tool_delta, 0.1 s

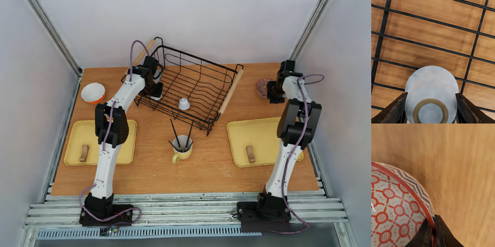R 388 906 649, -1 94 34, 1 34 -94, 3. L -169 897 676, 7 94 34, 98 0 -22, 44. Camera 951, -2 87 49, 100 2 0

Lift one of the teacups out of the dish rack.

R499494490502500500497 L510501477498505500487
